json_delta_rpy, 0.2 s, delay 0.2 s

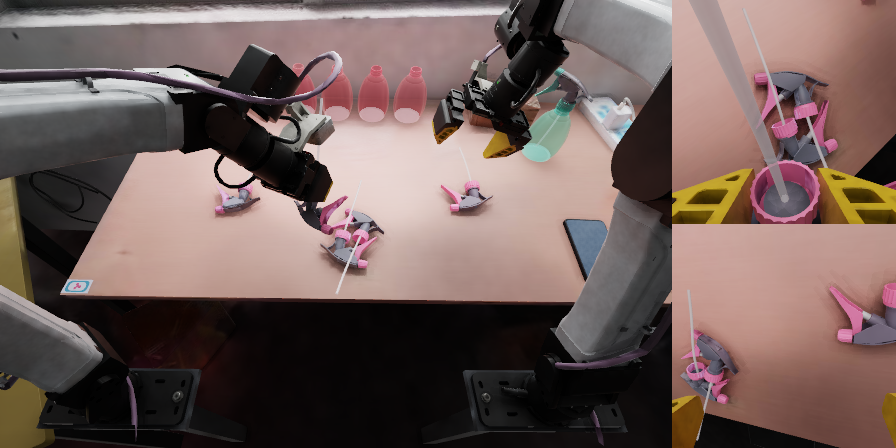R 386 -236 162, 4 30 -95, -3 -95 -30, 94. L 285 31 154, 25 -51 -83, -57 -76 30, 31. Camera -80 -6 558, 59 0 -81, 0 -100 0

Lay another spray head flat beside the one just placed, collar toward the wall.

{"right": {"position": {"x": -7.3, "y": 18.5, "z": 12.2}, "rotation": {"roll": 4.7, "pitch": 2.0, "yaw": -0.4}}, "left": {"position": {"x": 5.6, "y": 4.0, "z": 5.9}, "rotation": {"roll": -5.1, "pitch": -0.3, "yaw": -0.5}, "grip": 0.00}}
